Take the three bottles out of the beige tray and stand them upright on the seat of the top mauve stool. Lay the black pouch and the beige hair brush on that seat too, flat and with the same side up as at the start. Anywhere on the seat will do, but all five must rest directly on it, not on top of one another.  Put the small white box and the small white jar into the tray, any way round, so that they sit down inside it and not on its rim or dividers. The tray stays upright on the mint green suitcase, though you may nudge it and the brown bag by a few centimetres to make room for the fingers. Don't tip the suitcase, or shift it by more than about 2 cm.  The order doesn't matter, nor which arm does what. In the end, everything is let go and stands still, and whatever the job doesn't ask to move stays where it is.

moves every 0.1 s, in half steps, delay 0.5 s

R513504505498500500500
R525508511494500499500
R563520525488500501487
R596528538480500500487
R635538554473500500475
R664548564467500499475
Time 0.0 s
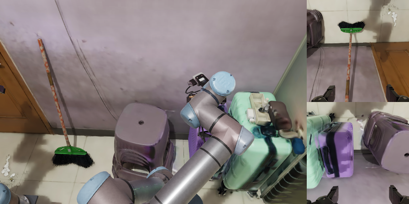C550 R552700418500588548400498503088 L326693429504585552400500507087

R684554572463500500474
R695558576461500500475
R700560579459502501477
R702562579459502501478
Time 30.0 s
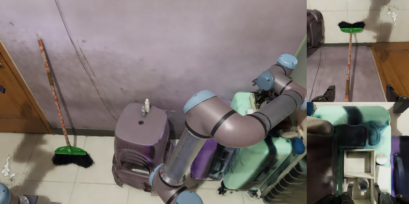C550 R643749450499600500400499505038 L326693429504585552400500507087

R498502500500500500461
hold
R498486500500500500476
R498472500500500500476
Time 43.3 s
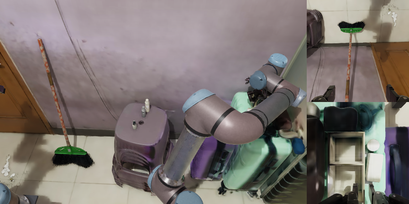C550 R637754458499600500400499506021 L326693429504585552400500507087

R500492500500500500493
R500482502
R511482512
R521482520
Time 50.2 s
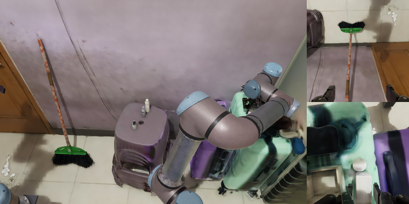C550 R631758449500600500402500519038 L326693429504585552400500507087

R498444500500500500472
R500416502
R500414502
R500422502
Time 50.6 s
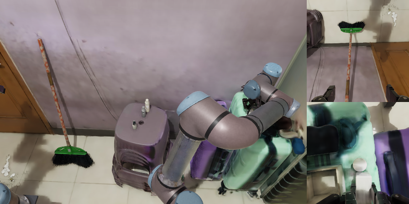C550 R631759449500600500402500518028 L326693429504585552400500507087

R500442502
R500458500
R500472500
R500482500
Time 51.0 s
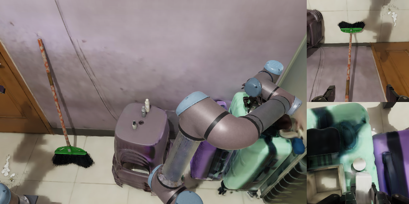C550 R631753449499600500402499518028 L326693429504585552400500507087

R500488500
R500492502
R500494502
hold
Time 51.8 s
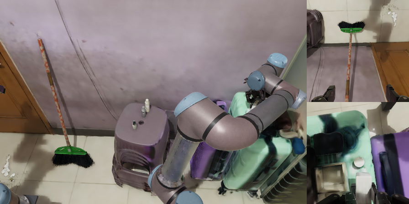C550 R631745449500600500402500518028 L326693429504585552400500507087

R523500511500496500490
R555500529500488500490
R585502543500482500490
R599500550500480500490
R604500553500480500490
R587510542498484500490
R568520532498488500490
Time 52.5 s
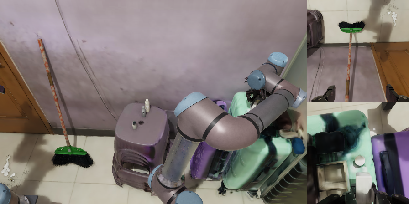C550 R632744450500600500402500517028 L326693429504585552400500507087

R544540521498492500490
R527556510
R515568505
R509574502
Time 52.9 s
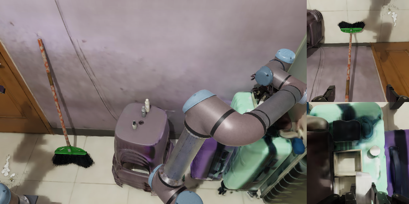C550 R642744455500600500400500510028 L326693429504585552400500507087

R504570499
R502560498
R502546498
R502534498
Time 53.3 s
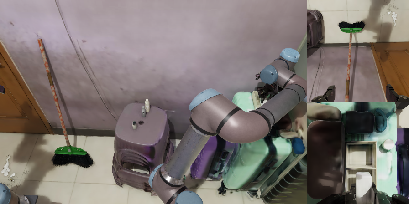C550 R649748459500600500400500506028 L326693429504585552400500507087

R502524498
R502516498
R501512496
R501510496
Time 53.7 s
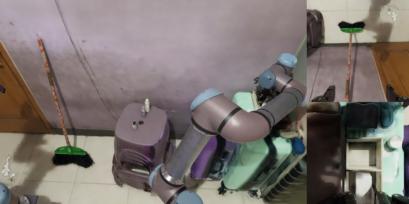C550 R649754459500600500400500506028 L326693429504585552400500507087

R501508496
R502506498
R500506498
R500504498
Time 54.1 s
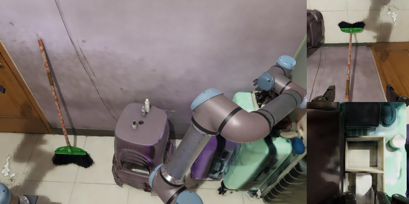C550 R649757459500600500400500506028 L326693429504585552400500507087

hold
hold
hold
R502500500500500500514
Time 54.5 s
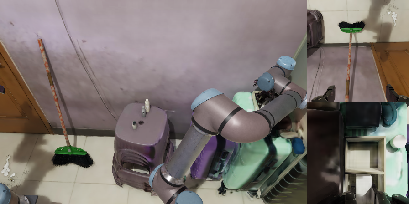C550 R649758459500600500400500506028 L326693429504585552400500507087

R502500500500500500505
R502500500500500500505
R500500500500500500505
hold
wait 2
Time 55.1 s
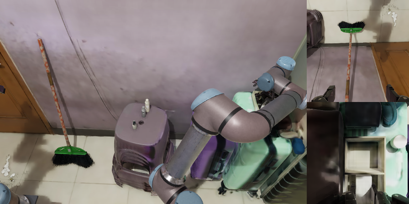C550 R649758459500600500400500505028 L326693429504585552400500507087

hold
hold
hold
hold
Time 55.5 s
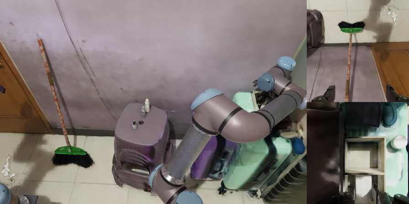C550 R649758459500600500400500505033 L326693429504585552400500507087

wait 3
R500484500
R500468500
R500450500
R502434502
R489438488
R478448474
R447464438502500500505
R419480403500500500505
R406490390500500500505
R403496384500500500505
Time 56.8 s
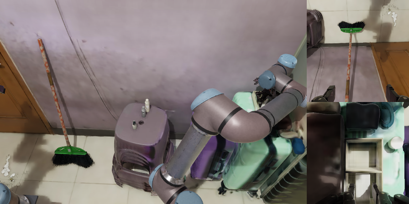C550 R649754458500600499400500505033 L326693429504585552400500507087

R417498403
R436500424
R456500448
R472500465
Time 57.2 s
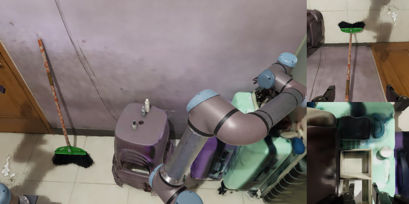C550 R642749451500600500400500505038 L326693429504585552400500507087

R485498479
R493498487
R496498493
R499498496
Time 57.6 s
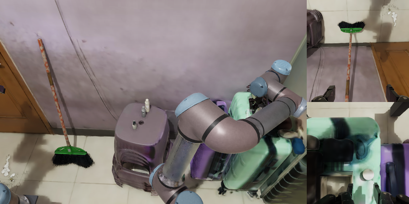C550 R633749440500600499400500505039 L326693429504585552400500507087

hold
hold
hold
hold
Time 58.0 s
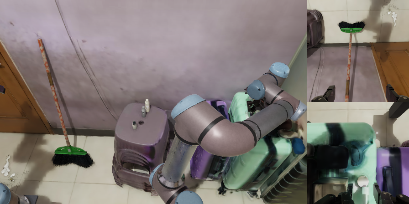C550 R631749437499600499400500505039 L326693429504585552400500507087

R500512500
R500526500
R498546500
R498564500
R498570500
R498568500
R500554500
R500542500
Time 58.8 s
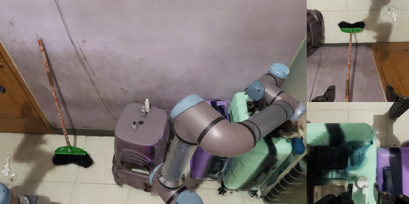C550 R631750437500600500400500505039 L326693429504585552400500507087

R500528500
R500518500
R500510500500500500461
R500506500500500500461
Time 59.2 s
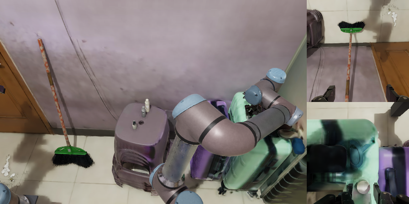C550 R631757437500600500400500505039 L326693429504585552400500507087

R500502500500500500461
hold
R498486500500500500475
R498470500500500502475
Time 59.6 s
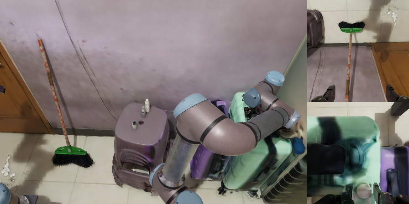C550 R631761437500600500400500505039 L326693429504585552400500507087

R498442500500500502475
R500416502
R500416502
R500422502
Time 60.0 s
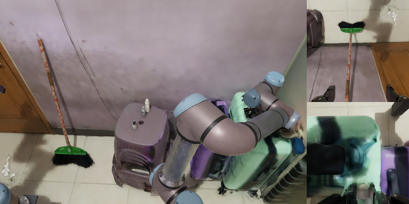C550 R631761437500600500400500505025 L326693429504585552400500507087

R500442502
R500458502
R500474502
R500484502
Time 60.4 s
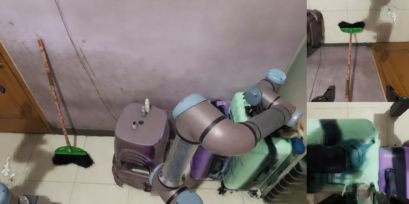C550 R630756437499600500400499505025 L326693429504585552400500507087

R500490502
R500492500
R500494500
R500496500
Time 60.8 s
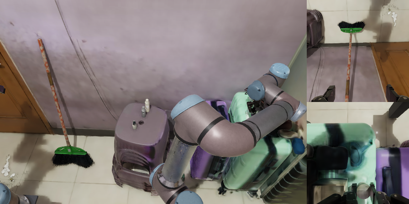C550 R630749437499600500400499505025 L326693429504585552400500507087

hold
hold
hold
R515500505
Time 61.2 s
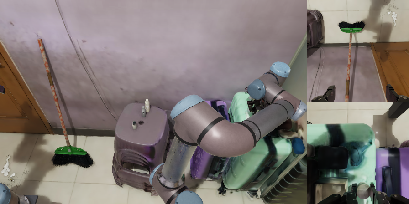C550 R631747437499600500400499505025 L326693429504585552400500507087

R531498510
R566498520
R597500530
R603502533
R601504531
R575524523
R550544514
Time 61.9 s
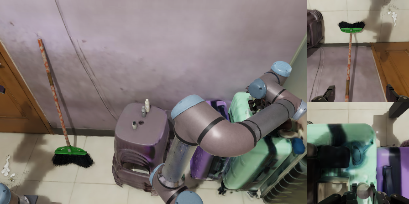C550 R632747438500600500400500505025 L326693429504585552400500507087

R528562508
R515574505
R506574501
R502568500
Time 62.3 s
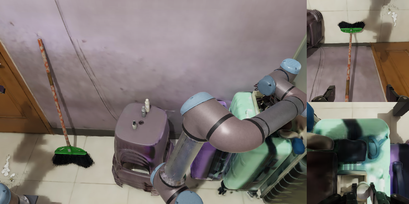C550 R645746442500600500400500505025 L326693429504585552400500507087

R500554500
R500540500
R500528498
R500518498
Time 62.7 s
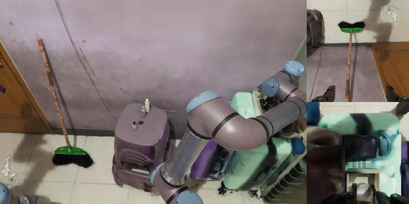C550 R648752443500600500400500505025 L326693429504585552400500507087

R498512498
R498510498
R498508500
R498508500
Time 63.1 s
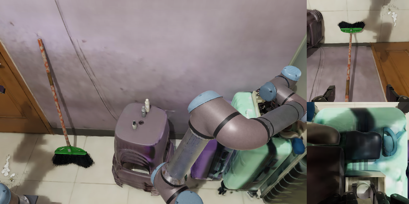C550 R649758443500600500400500505025 L326693429504585552400500507087

R500508500
R500508500
R500506500
R498506500
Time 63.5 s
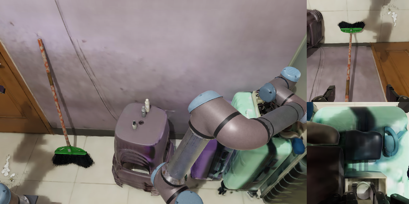C550 R649759443499600500400499505025 L326693429504585552400500507087

R498506500
R498504500
R498504500
R498504498
R498504498
R498504498
hold
hold
hold
R500502500500500500514
R500500500500500500506
R500500500500500498506
R500500500500500498506
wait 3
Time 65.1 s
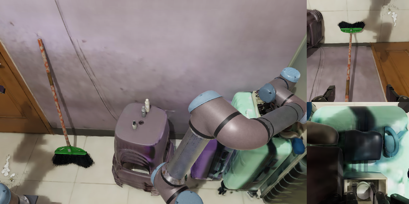C550 R648760442499600500400499505025 L326693429504585552400500507087

hold
hold
hold
hold
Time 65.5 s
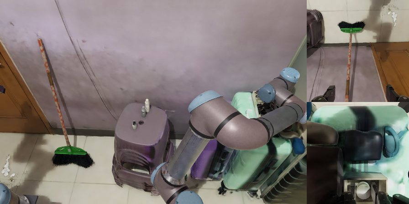C550 R648760442500600500400500505031 L326693429504585552400500507087

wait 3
R500486500
R500472500
R502448502
R502430502
R501432496
R500438492
R500456482500518500505
R501472475500538500505
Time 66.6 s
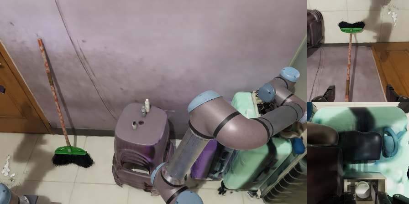C550 R648758442500600500400500505031 L326693429504585552400500507087

R501484467500572500515
R500492461500602500515
R497500449500624502522
R498504443500640502521
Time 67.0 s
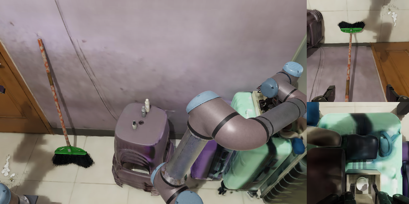C550 R648751442500600500400500506031 L326693429504585552400500507087

R498506437500648500521
R498508433500652500520
R498508433500648500510
R498508435500644500509
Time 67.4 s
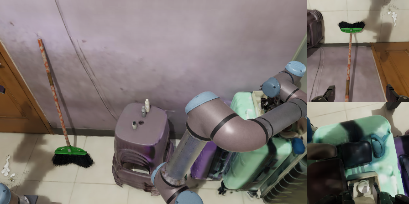C550 R648748438500600500407500537045 L326693429504585552400500507087

R498506445500622500500
R498506453500602500500
R499504466500576500500
R499504476500554500500
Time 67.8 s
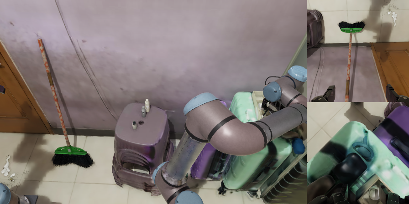C550 R648749431500600500439500579061 L326693429504585552400500507087

R500504484500536500500
R500502490500524500500
R501502494500514500500
R501502496500508500500
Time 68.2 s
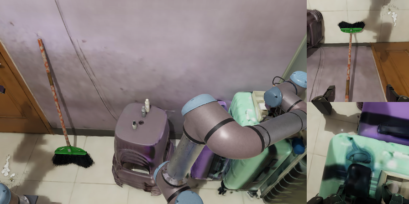C550 R647750424500600500488500599066 L326693429504585552400500507087

hold
hold
hold
hold
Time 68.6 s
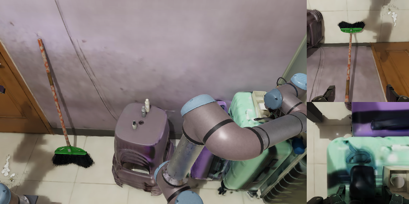C550 R647750422500600500506500600066 L326693429504585552400500507087

R500514500
R498528502500502500500
R498546502
R498562502
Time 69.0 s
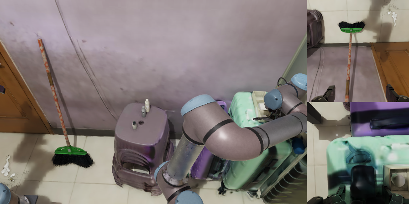C550 R647750421500600500509500600066 L326693429504585552400500507087

R498568502
R498566502
R498552502
R498540502
R498526502
R498516502
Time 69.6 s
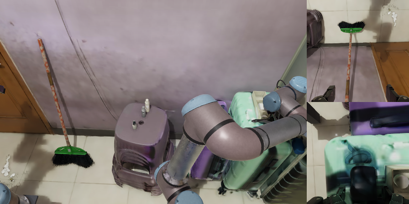C550 R647754421500600500510500599066 L326693429504585552400500507087

R498510502500500500460
R498506502500500500460
R498502500500500500460
hold
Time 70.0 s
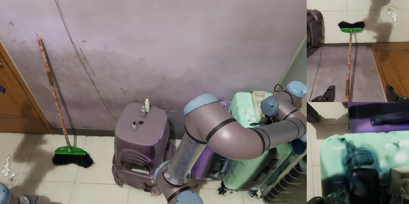C550 R647761421500600500510500599066 L326693429504585552400500507087

R498486500500500500460
R498470500500500500460
R498442500500500500460
R500416502500500500460
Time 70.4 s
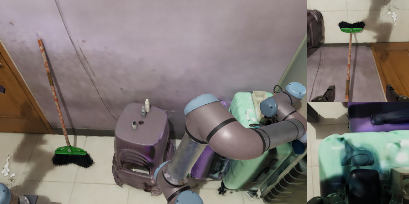C550 R647762421500600500510500599059 L326693429504585552400500507087

R500414502
R500422502
R500440502
R500458500
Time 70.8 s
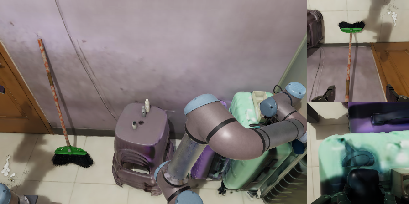C550 R647761421500600500511500599049 L326693429504585552400500507087

R500472500
R500482500
R500488500
R500492502
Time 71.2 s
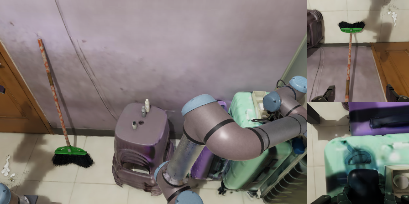C550 R647752421500600500511500599049 L326693429504585552400500507087

R500494502
R500494502
R500496502
hold
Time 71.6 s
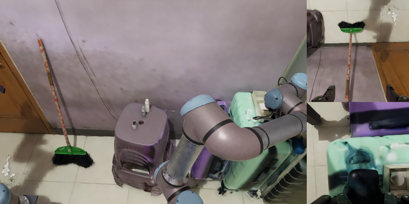C550 R647749421500600500511500599049 L326693429504585552400500507087

hold
R484496503
R471494506
R428490516
R386488523
R343486532
R312486539
R291492544
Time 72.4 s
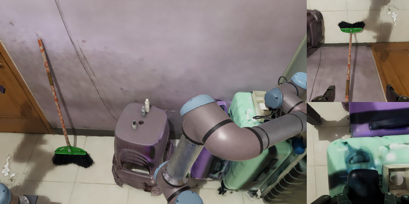C550 R647748422500600500511500599049 L326693429504585552400500507087

R280496544
R275506545
R273512546
R273520546
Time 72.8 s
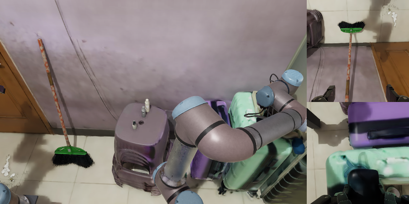C550 R635746424500600500511500599049 L326693429504585552400500507087

R273526546
R272534544
R272540544
R274546544
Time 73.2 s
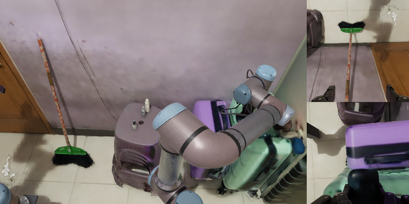C550 R609746430500600500510500599049 L326693429504585552400500507087

R274548544
R274550544
R274552544
R275554545
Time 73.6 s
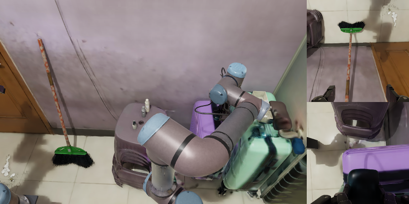C550 R578749437500600500510500599049 L326693429504585552400500507087

R275554545
R276554545
R278554543
R306566539
